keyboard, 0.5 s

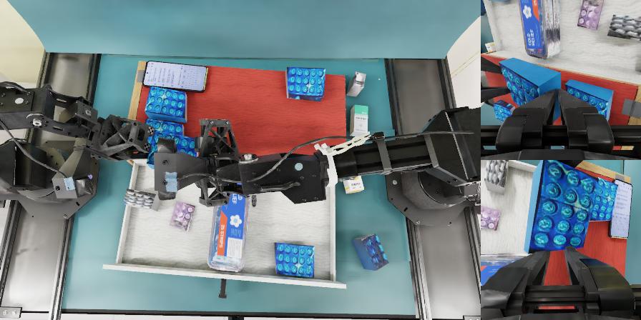R -78 588 175, -47 80 37, 2 -41 91, 14. L -178 586 178, 51 85 -10, -85 52 8, 0. Camera 806, 1 96 28, 100 -1 0

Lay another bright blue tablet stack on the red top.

R> d62 r1 w28 x1 L> d63 r1 w27
